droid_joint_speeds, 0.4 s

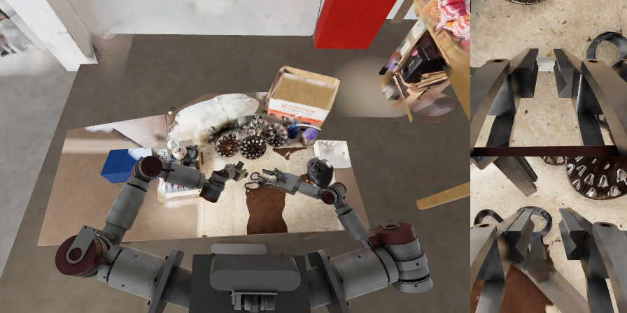R joints 109 -69 -104 -88 58 49 -35, 425 -109 47, 48 69 -54, 82 -57 0, 26. L joints 1 91 31 -78 -57 45 -85, 457 -8 29, 42 -29 -86, -57 -82 0, 15. Camera -2 38 1191, 42 0 -91, 0 -100 1

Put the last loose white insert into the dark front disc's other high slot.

[0.00, 0.00, 0.00, 0.00, 0.00, 0.00, 0.00, 0.67, 0.37, -0.30, 0.00, -0.34, 1.40, 0.11, -0.78, 0.83]
